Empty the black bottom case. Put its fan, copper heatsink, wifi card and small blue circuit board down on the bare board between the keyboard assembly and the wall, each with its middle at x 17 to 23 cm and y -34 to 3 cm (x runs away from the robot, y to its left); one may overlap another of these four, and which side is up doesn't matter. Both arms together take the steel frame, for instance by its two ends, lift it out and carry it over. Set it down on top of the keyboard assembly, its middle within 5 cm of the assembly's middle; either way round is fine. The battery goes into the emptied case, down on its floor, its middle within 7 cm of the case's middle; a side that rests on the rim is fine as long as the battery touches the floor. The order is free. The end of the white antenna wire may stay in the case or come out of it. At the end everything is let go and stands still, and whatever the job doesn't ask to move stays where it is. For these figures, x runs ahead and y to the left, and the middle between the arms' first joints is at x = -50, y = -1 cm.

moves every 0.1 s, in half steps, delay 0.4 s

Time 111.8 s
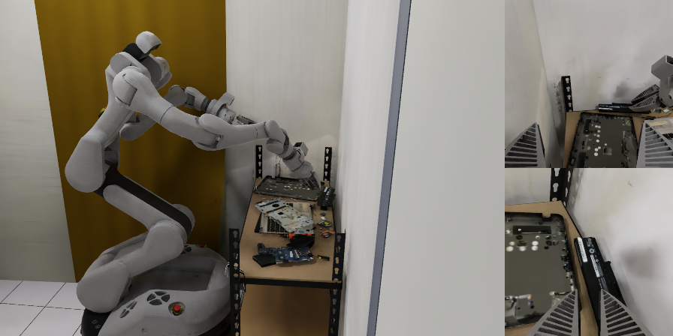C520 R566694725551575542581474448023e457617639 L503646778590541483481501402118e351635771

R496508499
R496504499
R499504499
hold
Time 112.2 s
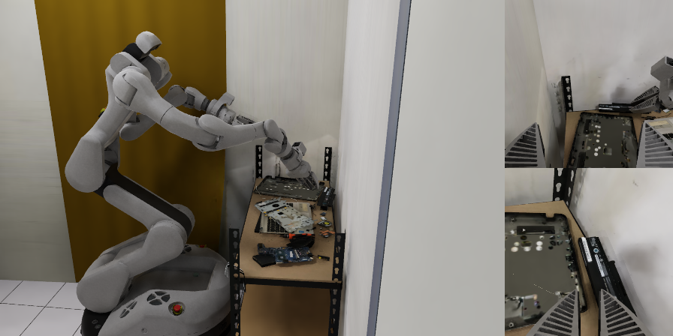C520 R564695726551575542581474448023e457617640 L503646778590541483481501402118e351635771

hold
hold
hold
R508506486500494500510
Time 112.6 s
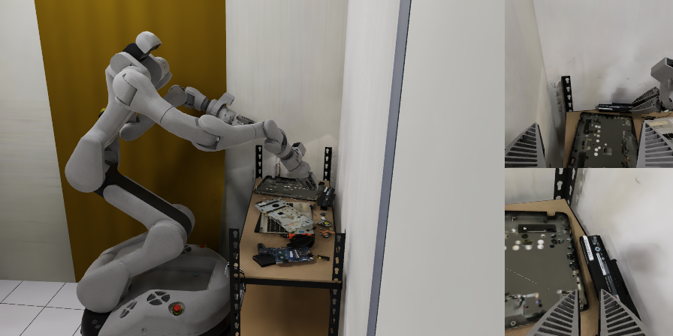C520 R564695726551575542581474448023e457617640 L503646778590541483481501402118e351635771

R518512473499488501510
R533508460497486500515
R535500464499488499512
R528498471499490499506
R521498481499492499500
R518498484500494497509
R515498487500494497509
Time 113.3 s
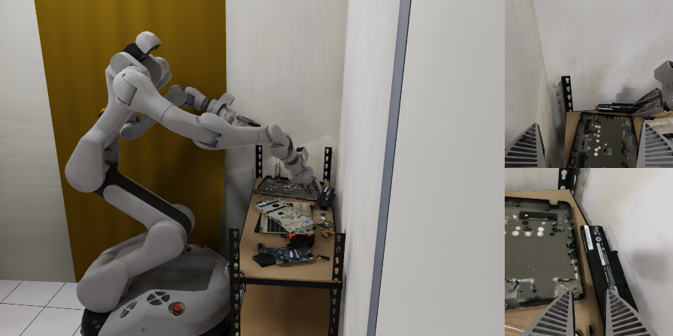C520 R565699721545577546586476455039e458616639 L503646778590541483481501402118e351635771

R514498486499496499505
R514496488499496499500
R511498491497494497500
R511498491497494497500
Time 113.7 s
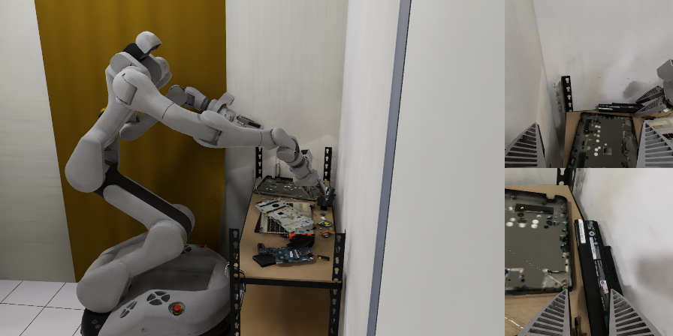C520 R568700717543577548588477459048e459614639 L503646778590541483481501402118e351635771

R511496491
R510496493
R506496497
R504494498
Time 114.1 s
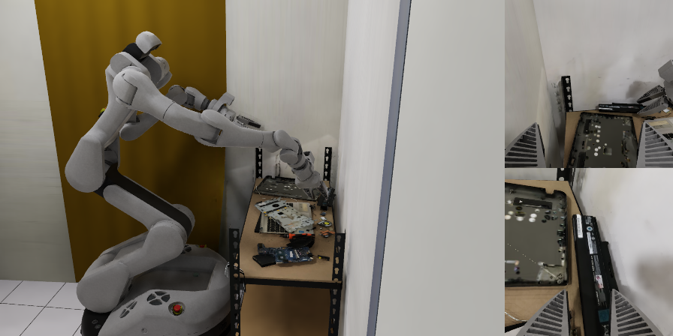C520 R570701715541577549589477462050e459614640 L503646778590541483481501402118e351635771

R504494498
R504496498
R504496498
R503496500
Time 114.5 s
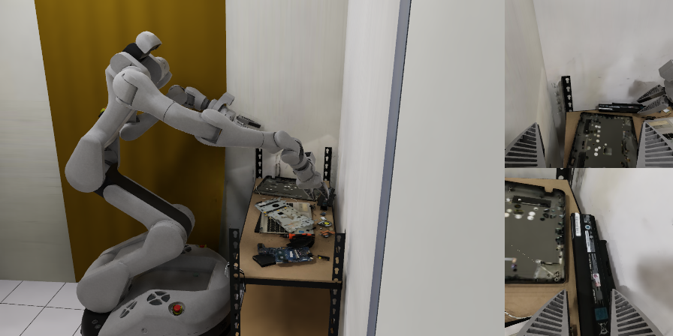C520 R570701714541577549589476462050e459614641 L503646778590541483481501402118e351635771

hold
hold
hold
hold
R509506503
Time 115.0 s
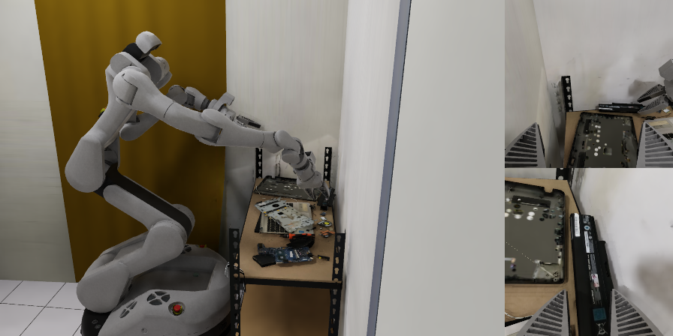C520 R571701714541577549589476463050e459614642 L503646778590541483481501402118e351635771

R514512505501498501500
R513512507
R507506507
R503506506
R501510501
R499512501
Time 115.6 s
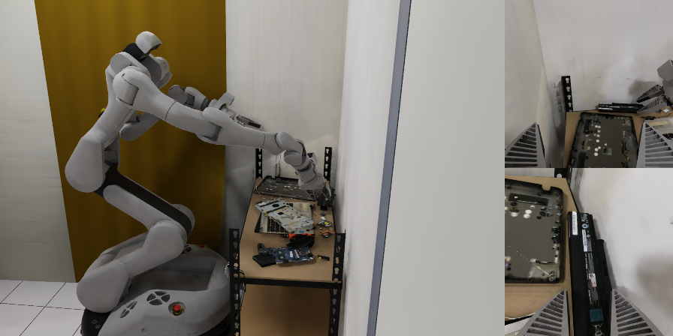C520 R573702714540577549590476463050e460613647 L503646778590541483481501402118e351635771

R497514503
R496516502
R494516503
R494512503
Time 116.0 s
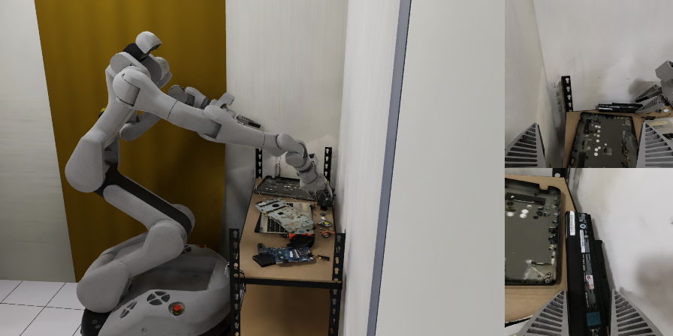C520 R574703715541577549590476463050e459613653 L503646778590541483481501402118e351635771

R496508502
R497504503
R497504503
R496506502e500504492
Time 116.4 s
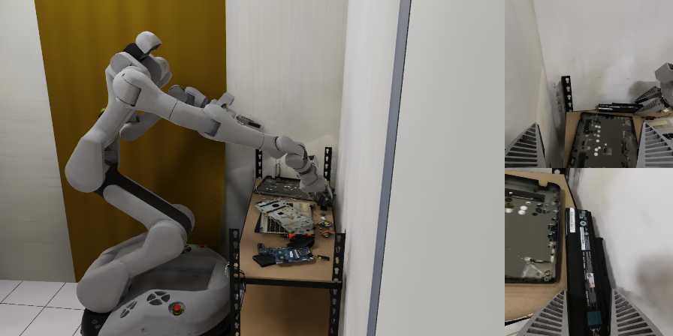C520 R574705715541577549590475464050e459613658 L503646778590541483481501402118e351635771

R496506502e498504490
hold
hold
hold
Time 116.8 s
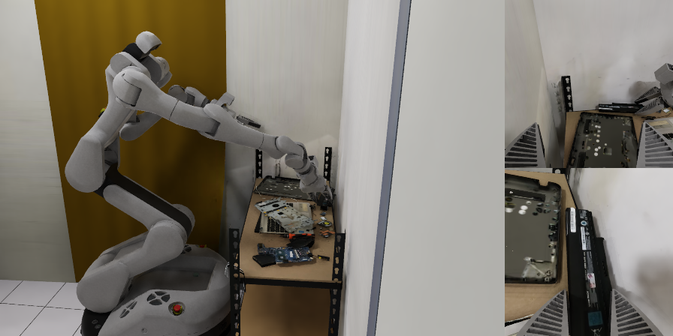C520 R574705715541577549590475464050e458613659 L503646778590541483481501402118e351635771

hold
R501500499500500500493
R501500499500500500493
R500500500500500500491
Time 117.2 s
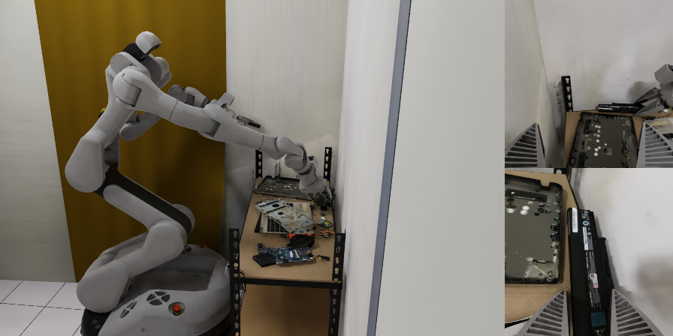C520 R573706715541577550590476463050e458613659 L503646778590541483481501402118e351635771

R497500500500498500495
R499500499500498500492
R499500499500500500495
R499500499500500500495
R499500499500500500495
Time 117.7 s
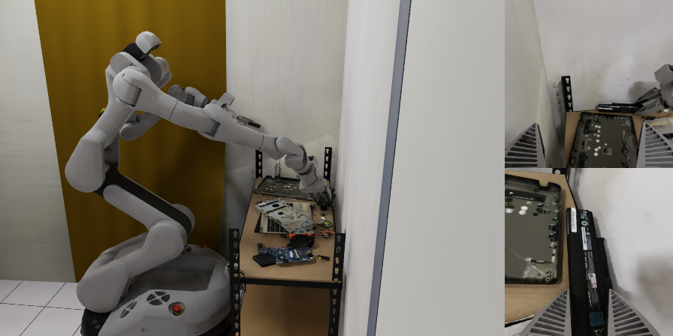C520 R574706715541576550590476463042e458613659 L503646778590541483481501402118e351635771

R500500500500500500505
R500500500500500500490e499498507
hold
R494506503501500501486
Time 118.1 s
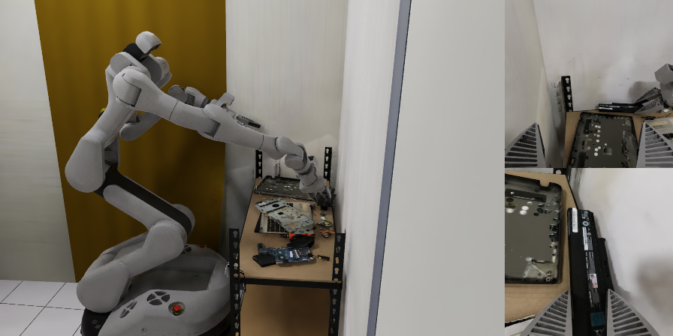C520 R574706715541576550590476464040e458613659 L503646778590541483481501402118e351635771

R496504502500500503487
R496504502499500501487
R500500500500500500490
R500500500
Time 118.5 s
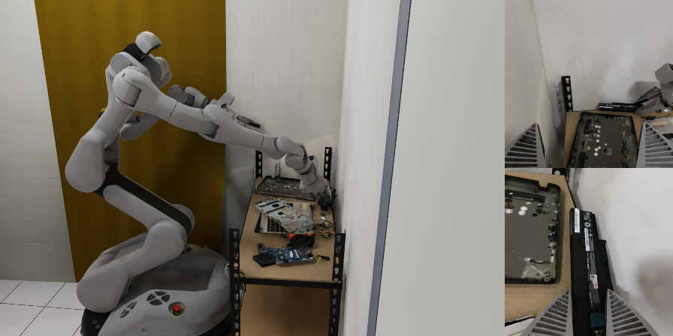C520 R574705715541576550590475463039e458613659 L503646778590541483481501402118e351635771

hold
hold
hold
hold
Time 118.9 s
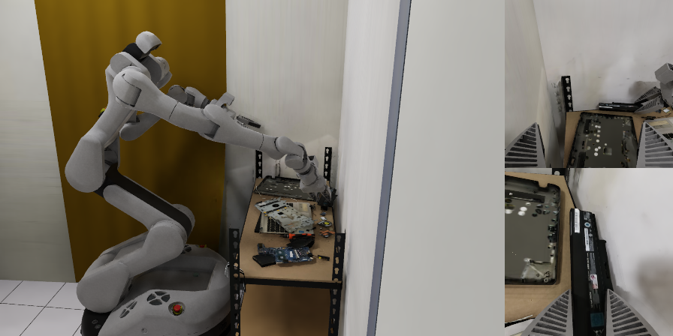C520 R574705715541576550590475463038e458613659 L503646778590541483481501402118e351635771

hold
hold
hold
R496488502
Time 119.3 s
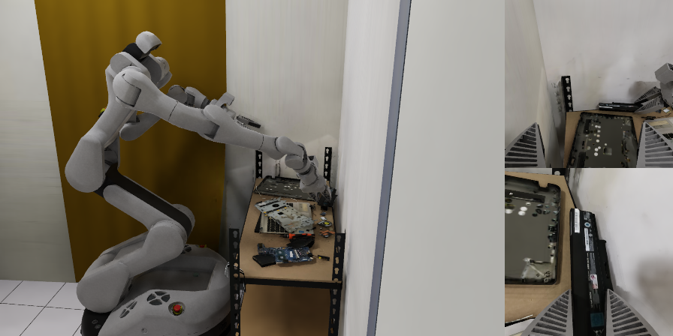C520 R574705715541576550590475463038e458613658 L503646778590541483481501402118e351635771

R493474502
R494464497
R500458497
R506468500
R510480498
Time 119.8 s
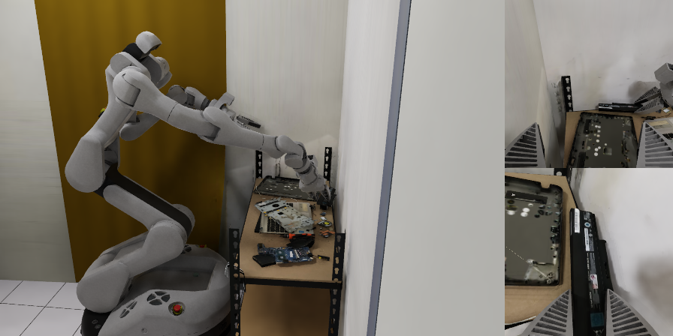C520 R573704716541577550590476464038e458614654 L503646778590541483481501402118e351635771

R513482501
R511482503
R511482503
R513482504
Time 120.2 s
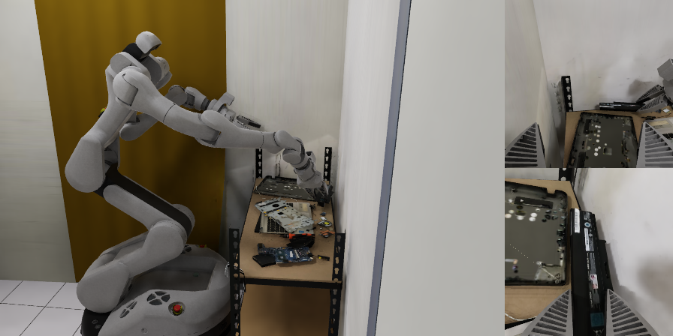C520 R571701715540577549590477464038e459615645 L503646778590541483481501402118e351635771

R509490503
R506492500
R506494500
R504496498
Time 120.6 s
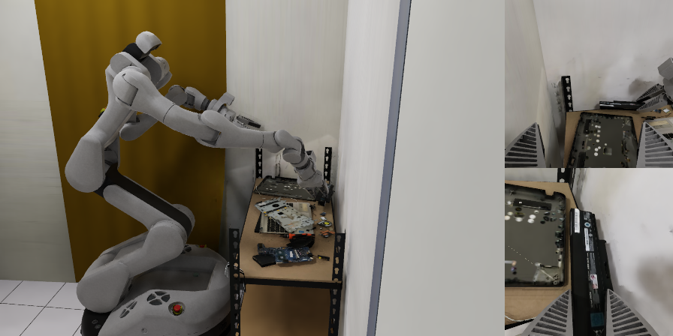C520 R571700715540577550590476463038e459615644 L503646778590541483481501402118e351635771

hold
hold
hold
R499500501
